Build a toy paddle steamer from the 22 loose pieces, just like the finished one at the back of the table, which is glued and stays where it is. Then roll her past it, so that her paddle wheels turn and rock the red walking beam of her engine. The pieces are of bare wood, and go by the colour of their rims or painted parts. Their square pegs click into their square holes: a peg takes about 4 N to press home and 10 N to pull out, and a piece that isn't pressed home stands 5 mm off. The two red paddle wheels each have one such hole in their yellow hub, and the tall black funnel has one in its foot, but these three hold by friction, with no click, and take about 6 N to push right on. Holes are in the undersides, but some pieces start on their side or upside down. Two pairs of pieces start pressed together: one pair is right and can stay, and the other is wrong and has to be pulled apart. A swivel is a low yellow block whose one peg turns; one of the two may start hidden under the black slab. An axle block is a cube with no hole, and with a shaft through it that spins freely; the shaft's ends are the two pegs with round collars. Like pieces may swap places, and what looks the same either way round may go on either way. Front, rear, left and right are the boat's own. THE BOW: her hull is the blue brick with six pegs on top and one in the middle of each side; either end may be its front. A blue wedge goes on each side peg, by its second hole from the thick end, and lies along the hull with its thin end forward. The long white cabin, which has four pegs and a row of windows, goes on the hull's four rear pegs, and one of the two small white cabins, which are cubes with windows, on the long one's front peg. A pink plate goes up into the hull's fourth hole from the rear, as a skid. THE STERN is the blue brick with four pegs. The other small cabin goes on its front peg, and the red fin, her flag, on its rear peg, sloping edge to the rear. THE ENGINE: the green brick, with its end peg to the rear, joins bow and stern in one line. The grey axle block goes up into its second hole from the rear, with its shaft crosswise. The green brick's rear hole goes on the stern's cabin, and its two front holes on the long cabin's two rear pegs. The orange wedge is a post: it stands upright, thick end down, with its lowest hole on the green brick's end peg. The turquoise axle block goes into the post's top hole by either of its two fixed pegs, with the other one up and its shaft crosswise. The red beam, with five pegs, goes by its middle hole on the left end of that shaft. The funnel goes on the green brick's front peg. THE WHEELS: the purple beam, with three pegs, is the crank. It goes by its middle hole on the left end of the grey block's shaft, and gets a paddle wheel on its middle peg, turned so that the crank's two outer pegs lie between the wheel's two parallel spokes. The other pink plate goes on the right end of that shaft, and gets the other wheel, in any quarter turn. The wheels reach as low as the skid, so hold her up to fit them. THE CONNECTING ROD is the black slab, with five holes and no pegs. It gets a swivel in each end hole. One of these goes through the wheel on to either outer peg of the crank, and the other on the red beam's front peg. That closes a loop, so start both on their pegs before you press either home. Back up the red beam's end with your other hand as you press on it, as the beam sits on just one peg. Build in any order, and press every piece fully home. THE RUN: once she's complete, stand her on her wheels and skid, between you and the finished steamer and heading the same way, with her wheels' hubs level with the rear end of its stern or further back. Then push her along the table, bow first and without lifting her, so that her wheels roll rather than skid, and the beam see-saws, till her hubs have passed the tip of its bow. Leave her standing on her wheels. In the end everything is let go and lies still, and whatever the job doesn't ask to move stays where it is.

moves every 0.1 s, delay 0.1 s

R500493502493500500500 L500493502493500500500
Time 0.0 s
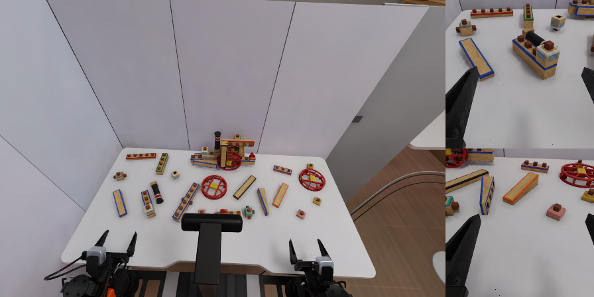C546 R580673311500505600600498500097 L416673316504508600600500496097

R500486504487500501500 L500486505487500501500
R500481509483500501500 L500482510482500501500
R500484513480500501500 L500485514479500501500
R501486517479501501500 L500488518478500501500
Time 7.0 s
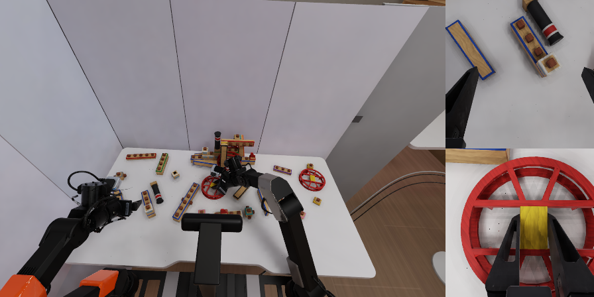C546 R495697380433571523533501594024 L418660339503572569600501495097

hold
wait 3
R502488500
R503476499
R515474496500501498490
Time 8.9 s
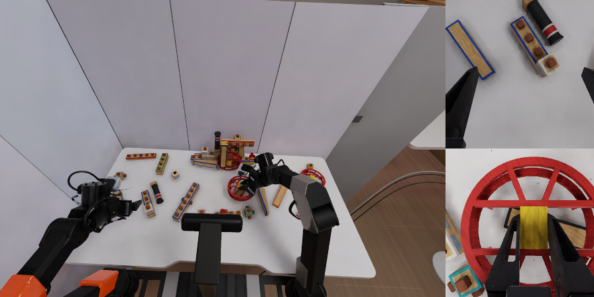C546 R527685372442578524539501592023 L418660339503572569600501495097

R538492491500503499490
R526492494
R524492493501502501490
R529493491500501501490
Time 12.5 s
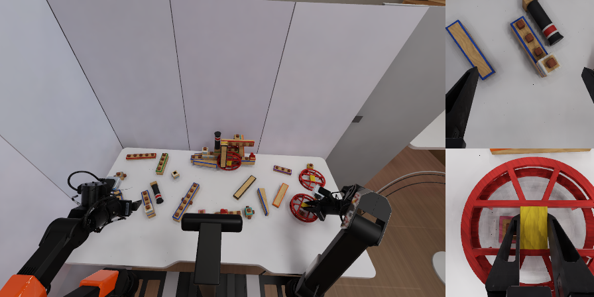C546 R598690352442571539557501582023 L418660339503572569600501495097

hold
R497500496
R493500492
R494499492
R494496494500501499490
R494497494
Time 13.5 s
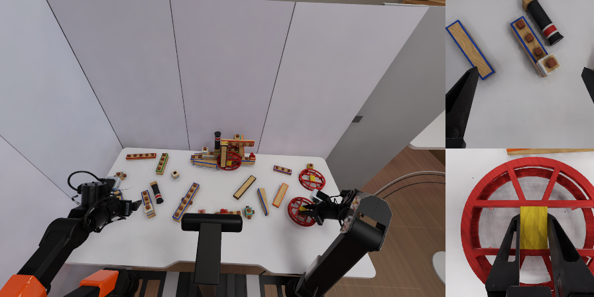C546 R594691348442571539557502582023 L418660339503572569600501495097

R502506500501500500490
R501505500
R501502499
hold
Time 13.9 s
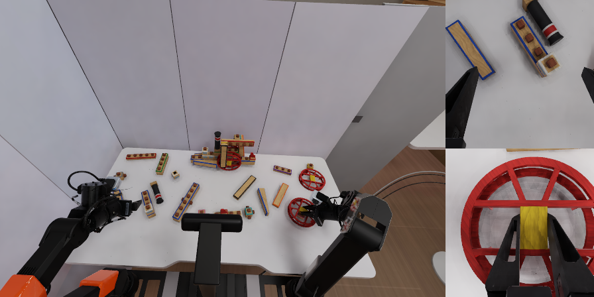C546 R595692348442571540557501582023 L418660339503572569600501495097

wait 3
R500501500
R500503500
R500503500
R500503500
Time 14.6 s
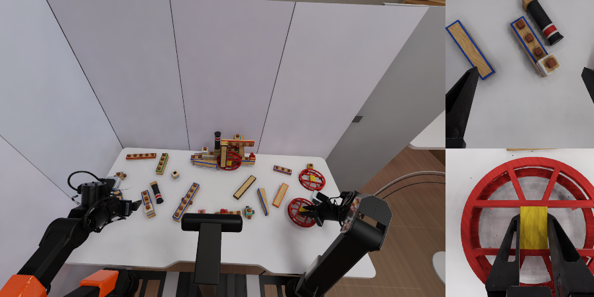C546 R595693347442571540557501582023 L418660339503572569600501495097

R500504500
R500505500
R500505500
R499505501
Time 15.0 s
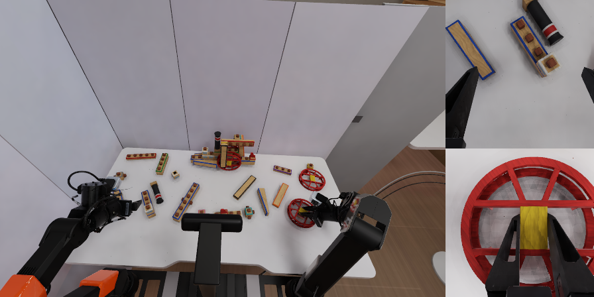C546 R595694347442571540557501582023 L418660339503572569600501495097

R499504500
R500503499
hold
hold
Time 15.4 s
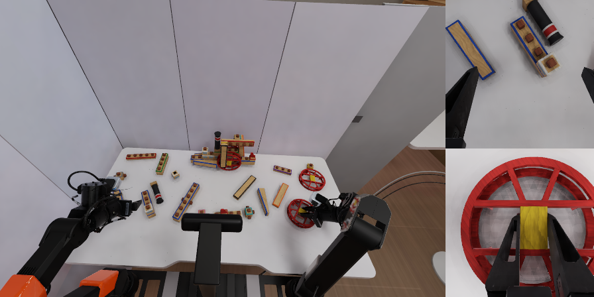C546 R595695348442571540557501582023 L418660339503572569600501495097

R500504499
R501508498498500499490
R501510496497500499490
R501512495496500498490
R501511496496500499490
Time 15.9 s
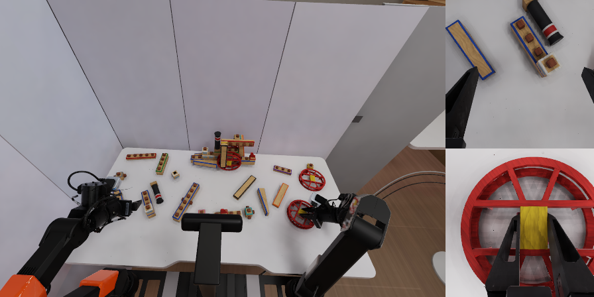C546 R595696347442571540558501582023 L418660339503572569600501495097

R502514494496499498490
R502514494496499498490
R502513494495500498490
R503513494495500498490
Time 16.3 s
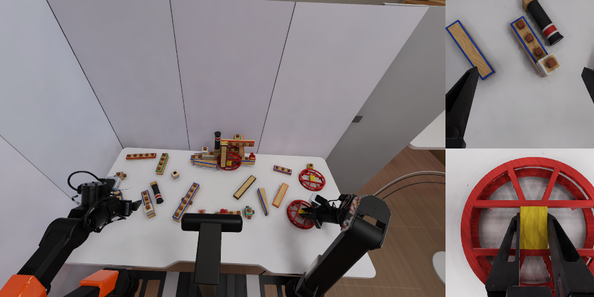C546 R595696347442570541558501582024 L418660339503572569600501495097

R503513494495499497490
R502513494495499497490
R502513494495500498490
R502510496496500498490
R501506498497500499490
R501503500499499499490
R500500501500499500490
hold
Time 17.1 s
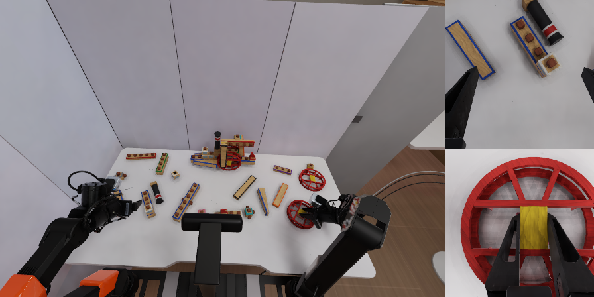C546 R595696347442570541558501581023 L418660339503572569600501495097

hold
hold
hold
R500501500500500500523
R500501500500500500523
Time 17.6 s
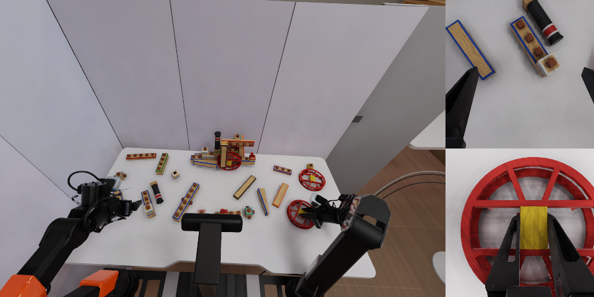C546 R595696347442570541558501582025 L418660339503572569600501495097

R500501500500500500519
hold
hold
hold
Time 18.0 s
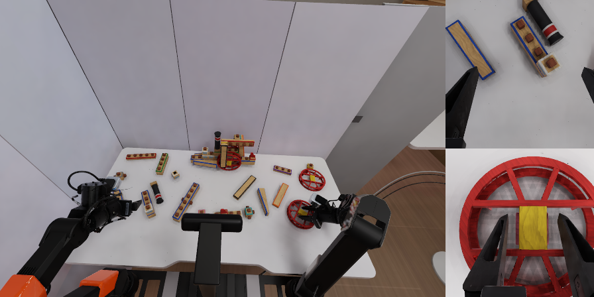C546 R595697347441570540558501582045 L418660339503572569600501495097

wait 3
R507491496
R514483491499500499500
R515482501493504496500
R509485512488507494500
R499489523488507491475
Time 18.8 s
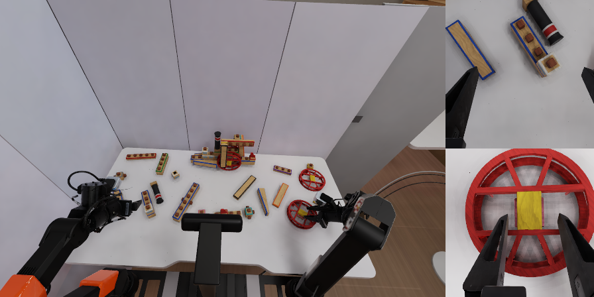C546 R599693346445575537561506579045 L418660339503572569600501495097

R494493527488509490475
R491495529491510490485
R492495530493511490500
R492495530495512490500
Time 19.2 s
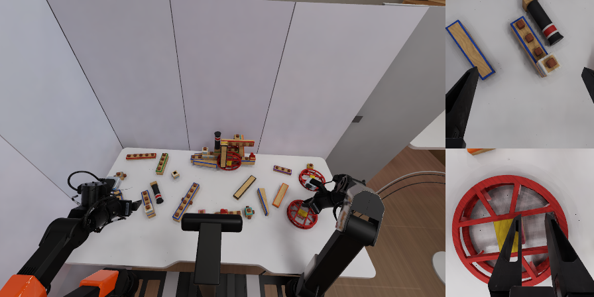C546 R598691356460587529573511567021 L418660339503572569600501495097

R492496530497513490500
R492497529499514491500
R492499528500515492500
R492499528502516492500
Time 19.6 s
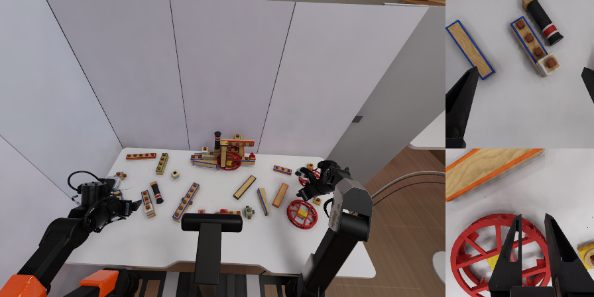C546 R595689367479593532587502549021 L418660339503572569600501495097

R491499528504516493500
R491498527505515495500
R492498526506516496500
R493499525508516497500
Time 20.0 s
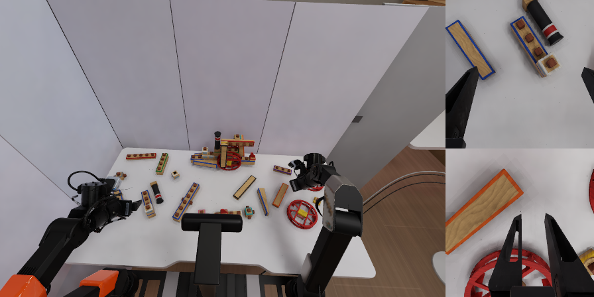C546 R593688379499591541597491523021 L418660339503572569600501495097

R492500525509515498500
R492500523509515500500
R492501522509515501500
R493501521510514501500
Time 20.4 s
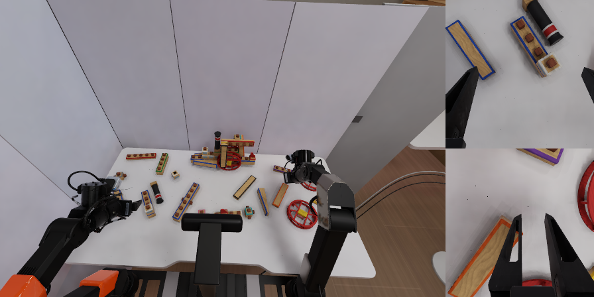C546 R590687388510585552599489499021 L418660339503572569600501495097

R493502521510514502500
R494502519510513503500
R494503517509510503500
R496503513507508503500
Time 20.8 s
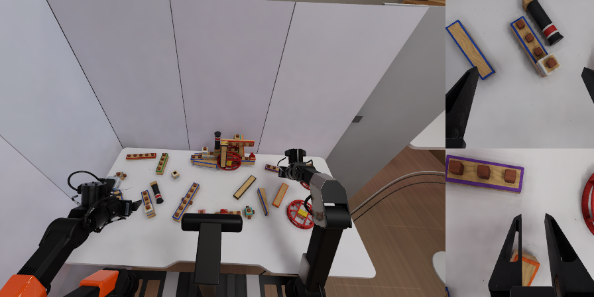C546 R588686396518577562598494479021 L418660339503572569600501495097

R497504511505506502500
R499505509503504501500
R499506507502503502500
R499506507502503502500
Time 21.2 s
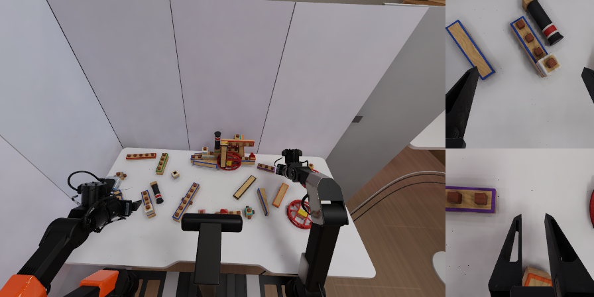C546 R588687400520573565596498473021 L418660339503572569600501495097

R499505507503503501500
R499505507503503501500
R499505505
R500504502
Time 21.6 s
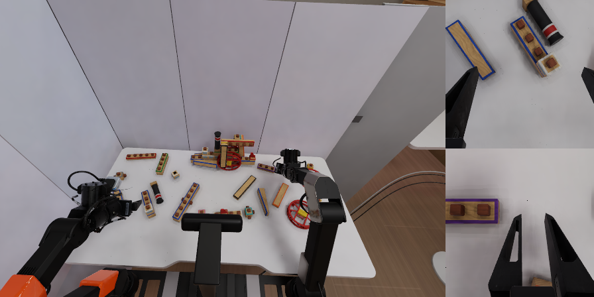C546 R587688402521571567595500469021 L418660339503572569600501495097

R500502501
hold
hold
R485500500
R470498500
